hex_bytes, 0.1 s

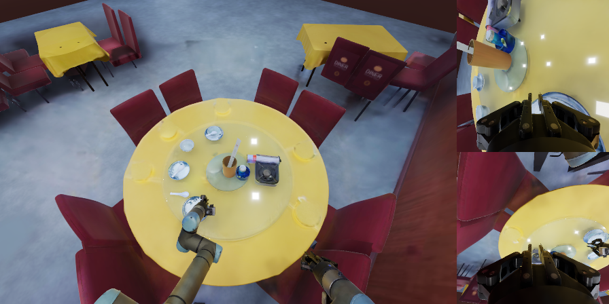R 330 818 39, 2 89 46, -100 0 5, 19. L -137 1099 345, 12 81 57, 1 57 -82, 17. Camera 1224, 0 83 55, 100 0 0

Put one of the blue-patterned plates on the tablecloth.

800800800800800800C6779284075C8618628B0CBE
